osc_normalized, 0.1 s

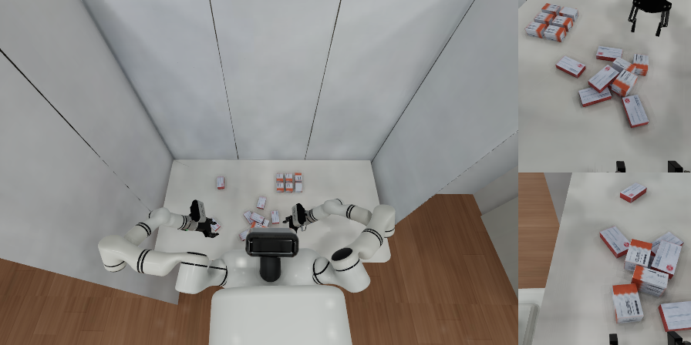R 279 -94 73, -1 57 -82, 100 2 0, 57. L 253 253 155, 13 -51 -85, -97 -26 1, 50. Camera -159 16 1396, 50 2 -87, -1 -100 -2

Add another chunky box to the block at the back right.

[0.002, 0.008, -0.012, 0.000, 0.000, 0.000, -0.99, -0.008, 0.012, 0.001, 0.000, 0.000, 0.000, -0.70]
